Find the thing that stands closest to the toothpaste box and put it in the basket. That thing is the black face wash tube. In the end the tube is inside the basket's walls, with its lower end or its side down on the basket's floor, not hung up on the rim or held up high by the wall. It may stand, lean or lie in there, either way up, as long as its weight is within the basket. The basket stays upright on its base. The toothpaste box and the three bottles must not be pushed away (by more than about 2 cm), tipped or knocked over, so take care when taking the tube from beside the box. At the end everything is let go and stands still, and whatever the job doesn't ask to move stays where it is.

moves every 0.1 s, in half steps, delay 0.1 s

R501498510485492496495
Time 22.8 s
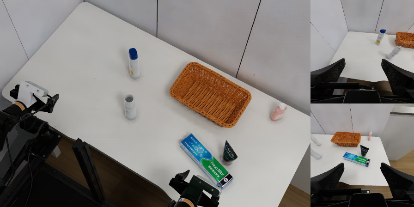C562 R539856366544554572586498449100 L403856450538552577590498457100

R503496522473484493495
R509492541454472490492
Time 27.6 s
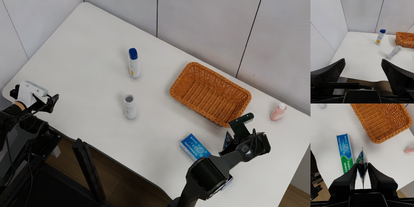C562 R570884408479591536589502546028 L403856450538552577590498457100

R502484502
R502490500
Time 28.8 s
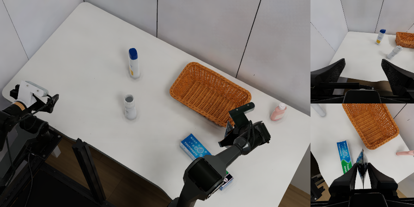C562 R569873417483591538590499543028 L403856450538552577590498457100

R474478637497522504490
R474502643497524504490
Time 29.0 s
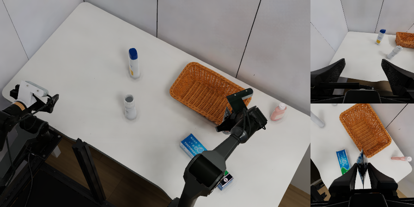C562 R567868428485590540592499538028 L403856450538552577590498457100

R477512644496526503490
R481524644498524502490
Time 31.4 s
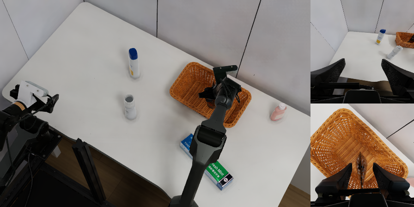C562 R560895467493592540599500517056 L403856450538552577590498457100

hold
R501472494500500500519
R502444486500500500519
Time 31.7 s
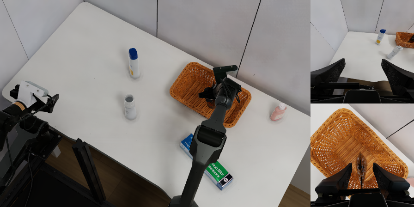C562 R560895467493592540599501517061 L403856450538552577590498457100

R506406469500500500534
R510370456502498500526
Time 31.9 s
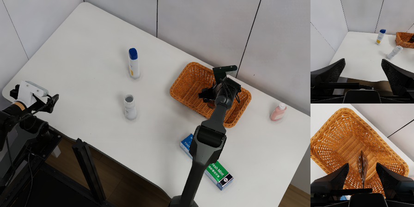C562 R560893465492592538598502517081 L403856450538552577590498457100

R514374454504500497513
R516392453
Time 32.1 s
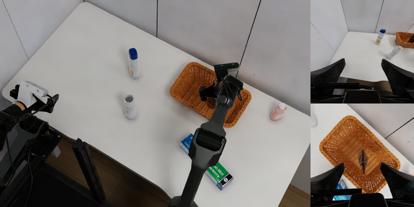C562 R560883463491592539598502518099 L403856450538552577590498457100

R512434468
R508464483
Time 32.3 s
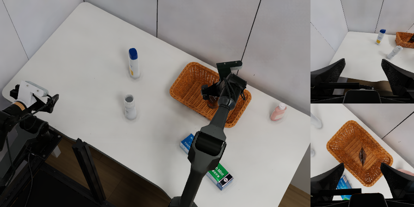C562 R561875459491591540598502517100 L403856450538552577590498457100

R507480491
R507482495
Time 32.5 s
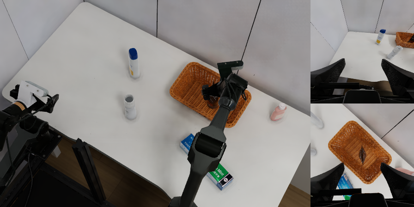C562 R561874459491591540598502517100 L403856450538552577590498457100

R507482495
R507482495
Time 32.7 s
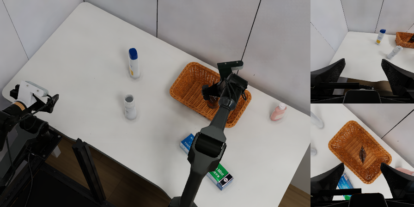C562 R561874458491591540598502517100 L403856450538552577590498457100

R505484495
R504488497
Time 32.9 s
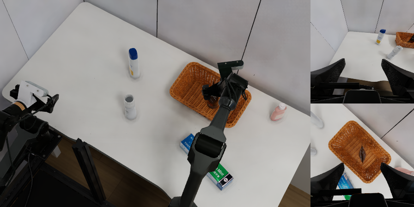C562 R561873458491591540598502517100 L403856450538552577590498457100

R502494500
hold
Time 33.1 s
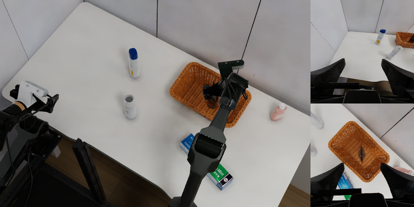C562 R562872458492591540598501517100 L403856450538552577590498457100

hold
hold
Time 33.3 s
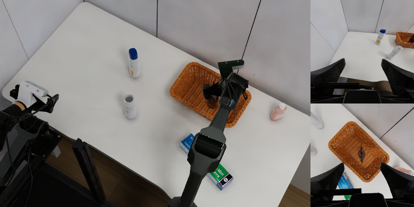C562 R562872458492591540598501517100 L403856450538552577590498457100

hold
hold
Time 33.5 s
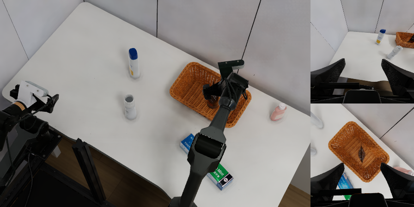C562 R562872458492591540598501517100 L403856450538552577590498457100

hold
hold
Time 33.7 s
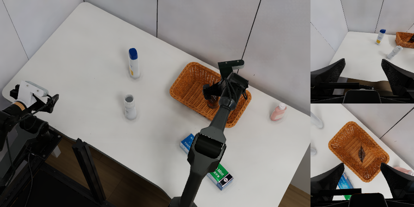C562 R562872458492591540598501517100 L403856450538552577590498457100

hold
hold
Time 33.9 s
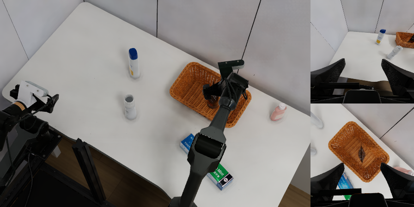C562 R562872458492591540598501517100 L403856450538552577590498457100

hold
hold
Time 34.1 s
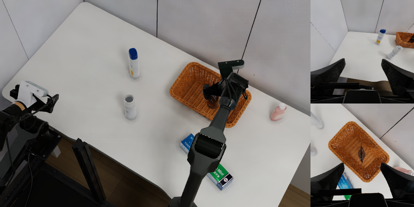C562 R562872458492591540598501517100 L403856450538552577590498457100

hold
hold
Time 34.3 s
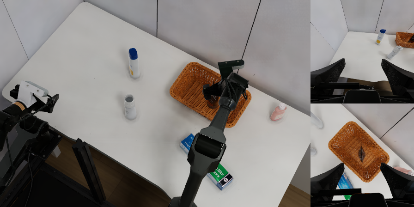C562 R562872458492591540598501517100 L403856450538552577590498457100

done
